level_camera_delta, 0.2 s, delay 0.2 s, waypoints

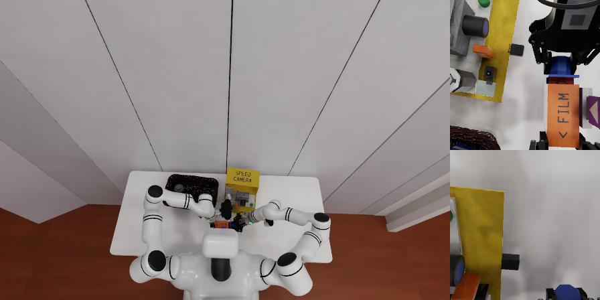R 61 1354 349, -50 87 -1, 0 -1 -100, 28. L -41 1333 350, 10 100 -1, 1 -1 -100, 39. Camera 1435, 1 85 52, 100 -1 0

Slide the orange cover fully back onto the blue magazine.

R499500499500500501472 L512500499501500500461
